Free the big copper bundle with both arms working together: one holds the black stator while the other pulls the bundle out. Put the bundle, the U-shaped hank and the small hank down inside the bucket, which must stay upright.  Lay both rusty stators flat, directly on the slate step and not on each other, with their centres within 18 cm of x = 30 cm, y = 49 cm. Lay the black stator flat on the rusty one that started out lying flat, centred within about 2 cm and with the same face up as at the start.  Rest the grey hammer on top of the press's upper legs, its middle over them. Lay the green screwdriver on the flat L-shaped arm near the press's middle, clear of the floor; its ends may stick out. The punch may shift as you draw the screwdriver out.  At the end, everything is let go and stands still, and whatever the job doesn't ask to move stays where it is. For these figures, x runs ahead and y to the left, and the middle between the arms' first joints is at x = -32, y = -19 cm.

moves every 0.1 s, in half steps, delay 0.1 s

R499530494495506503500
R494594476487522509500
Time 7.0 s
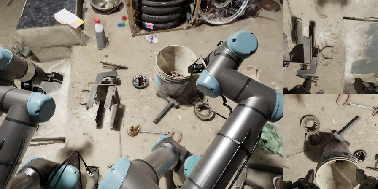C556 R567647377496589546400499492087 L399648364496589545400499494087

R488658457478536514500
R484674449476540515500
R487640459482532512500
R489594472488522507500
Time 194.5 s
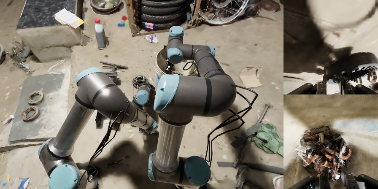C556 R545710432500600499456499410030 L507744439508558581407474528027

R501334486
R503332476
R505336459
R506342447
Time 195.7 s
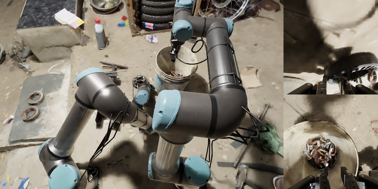C556 R546670422500600499456500410030 L507744439508558581407474528027

R502494499
R502494499
R502496499
R502496499
R500496500
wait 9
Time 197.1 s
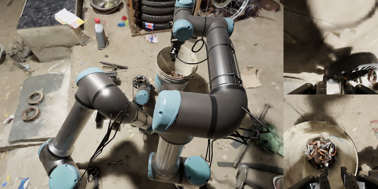C556 R546670422500600500456500410030 L507744439508558581407474528027

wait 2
L500500500500500500514
L500500500500500500513
L500498500500500500513
L500498500500500500513
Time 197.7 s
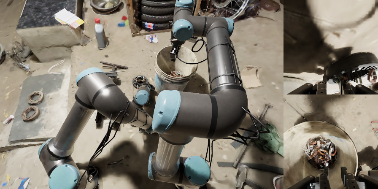C556 R546669422500600500456500410030 L507744439508558581407474528027

L499474489500500500513
L498450476
L496436468495502512500
L494428460491504521500
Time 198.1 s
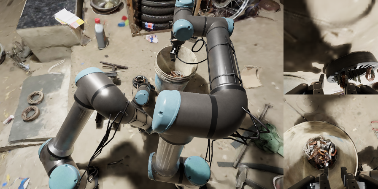C556 R546669422500600500456500410030 L507742438508558581408474528040

L490444465485506535500
L488462470479508545500
L487478475476510552500
L487488480473512555500
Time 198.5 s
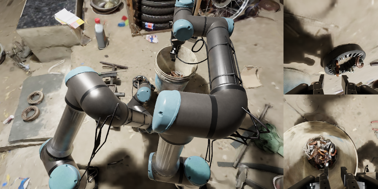C556 R546669422500600500456500410030 L506736433502563577412464532040

L489492483469516553500
L490496485467518552500
L489496488464520547500
L489496488460522544500
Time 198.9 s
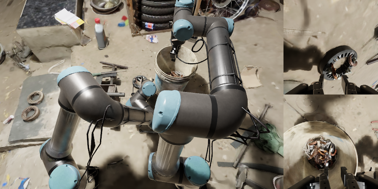C556 R546669422500600500456500410030 L504736431491572569424450542040

L489496492469518530500
L489494492466520525500
L490494494463522520500
L493494495469518514500
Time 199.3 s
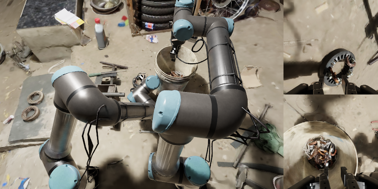C556 R546669422500600500456500410030 L503736430485580559436447556040

L494494497465520512500
L494494497464520508500
L495494498466520505500
L493492499464520501500
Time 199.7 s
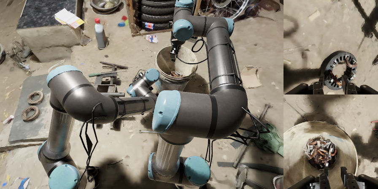C556 R546670422500600500456500410030 L502736429485587548444453568040

L493492499463520499500
L493492499465520498500
L495492498461520496505
L495492498460520492505
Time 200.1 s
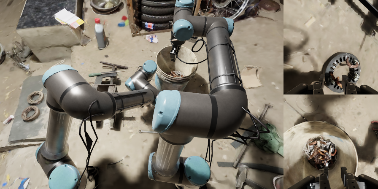C556 R546670422500600500456500410030 L501736429488593535451464579040

L496494500462518493505
L496494500461518491506
L496494500462518489500
L496494500465516489500
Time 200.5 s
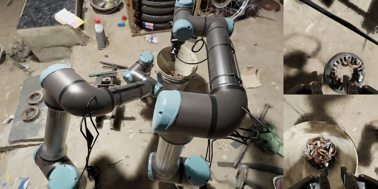C556 R546670422500600500456500410030 L501735429493598520457479588045

L496494500465516489500
L496494500467516488500
L496496500476512493500
L496496502484508495500
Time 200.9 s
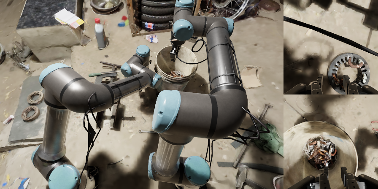C556 R546670422500600500456500410030 L500735429498600506462494592046

L498498501489504497500
hold
hold
hold
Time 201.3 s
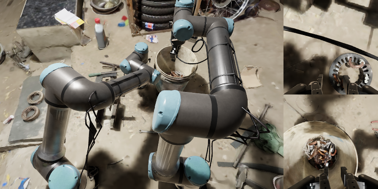C556 R546670422500600500456500410030 L500735429500600500464500593046

hold
hold
hold
hold
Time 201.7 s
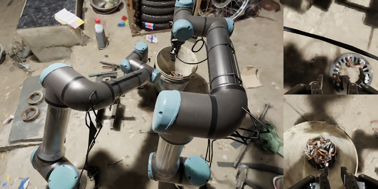C556 R546670422500600500456500410030 L500734429500600499465501594046

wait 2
L497506499503508501500
L495512498503516501500
L490520499503528501500
L487526498502534499500
L487524498500534500500
L488528499500530500500
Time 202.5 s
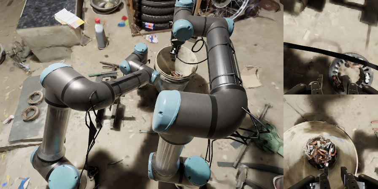C556 R546670422500600500456500410030 L499736429500600500474500596046

L488528499500524500500
L491530500500520500500
L493528499500516500500
L495526498498510501500
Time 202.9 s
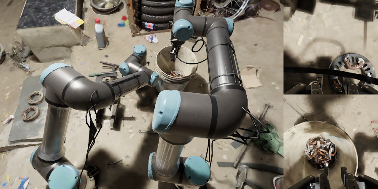C556 R546670422500600500456500410030 L498739429500600500484500599046

L496524497498506501500
L497522499
L499522498
L499520498
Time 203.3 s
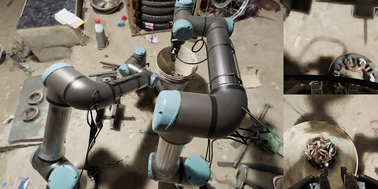C556 R546670422500600500456500410030 L497742429500600500488500599046

L499518498
L499516498
L499514498
L499512498
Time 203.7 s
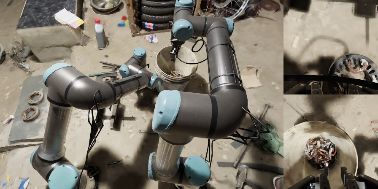C556 R546670422500600500456500410030 L497744429500600500488500599046

L499512498
L500512500
L500512500
L500510500
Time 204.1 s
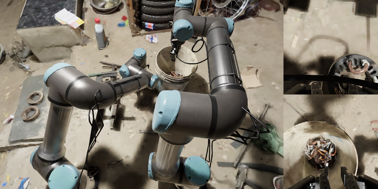C556 R546670422500600500456500410030 L497745429500600500488500599046

L499510498
L499510498
L499510498
L499510498
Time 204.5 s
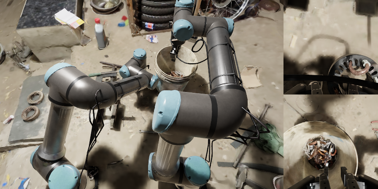C556 R546670422500600500456500410030 L497746429500600500488500599046

L499510498
L499510498
L499508498500500500460
L499506498500500500460
